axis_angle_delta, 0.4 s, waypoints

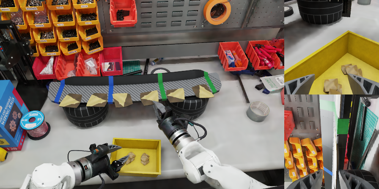R 526 99 160, 94 33 -1, -1 -1 -100, 19. L 381 239 82, 44 -76 -47, -86 -50 0, 39. Camera -2 226 849, 65 -10 -76, -15 -99 0

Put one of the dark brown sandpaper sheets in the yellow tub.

right position: 2.0 0.4 -0.7; rotation: 0.19 0.54 -0.82 0.3; gripper: 0.0
left position: 2.3 7.1 3.2; rotation: 0.67 -0.73 0.15 10.9; gripper: 1.8
